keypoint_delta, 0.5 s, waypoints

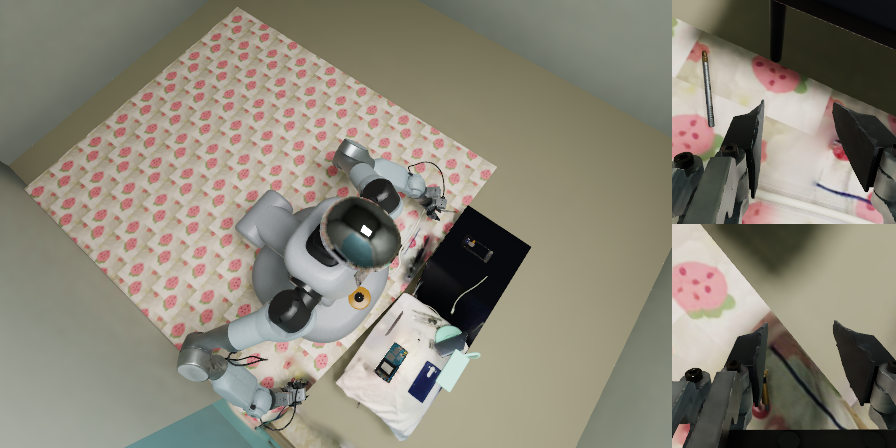R -125 1641 -198, 53 85 3, 9 -2 -100, 42. L 511 1604 588, 57 80 -18, -26 -3 -97, 42. Camera 1836, 0 95 32, 100 0 0

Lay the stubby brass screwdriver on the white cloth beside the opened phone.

R445558515472510505482513522 L571594572500514538478510523
